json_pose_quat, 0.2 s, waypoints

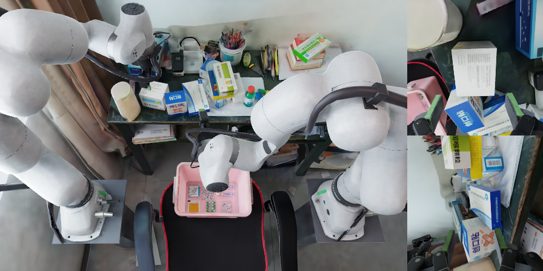R 293 35 113, 93 13 -34, -34 -5 -94, 60. L 441 236 156, -1 1 -100, 97 -24 -1, 90. Camera -264 27 1083, 44 0 -90, 0 -100 -1
{"right": {"position": [0.293, 0.035, 0.113], "rotation": [0.433, -0.619, 0.537, -0.375], "gripper": 0.060}, "left": {"position": [0.441, 0.236, 0.156], "rotation": [0.004, -0.787, -0.616, 0.001], "gripper": 0.090}}

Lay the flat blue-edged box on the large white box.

{"right": {"position": [0.300, 0.037, 0.104], "rotation": [0.433, -0.620, 0.537, -0.374], "gripper": 0.050}, "left": {"position": [0.441, 0.237, 0.156], "rotation": [0.004, -0.791, -0.612, 0.001], "gripper": 0.091}}
